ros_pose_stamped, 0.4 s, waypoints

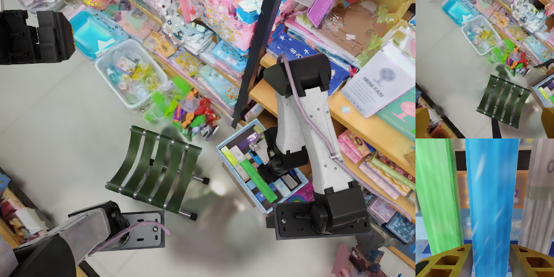R 165 -189 -279, 4 3 -100, 54 -84 -1, 28. L 275 277 326, 52 1 -85, 0 -100 -1, 94. Camera -2 27 704, 28 -2 -96, -6 -100 0
right_pose: {position: {x: 0.1648, y: -0.1895, z: -0.2792}, orientation: {x: -0.959, y: -0.281, z: -0.024, w: 0.010}}
right_gripper: {position: 0.0277}
left_pose: {position: {x: 0.2754, y: 0.2768, z: 0.3260}, orientation: {x: -0.963, y: 0.000, z: -0.269, w: 0.007}}
left_gripper: {position: 0.0935}

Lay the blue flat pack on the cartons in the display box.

right_pose: {position: {x: 0.1678, y: -0.1889, z: -0.2911}, orientation: {x: -0.959, y: -0.282, z: -0.029, w: 0.010}}
right_gripper: {position: 0.0230}
left_pose: {position: {x: 0.2754, y: 0.2767, z: 0.3257}, orientation: {x: -0.963, y: 0.001, z: -0.268, w: 0.006}}
left_gripper: {position: 0.0940}
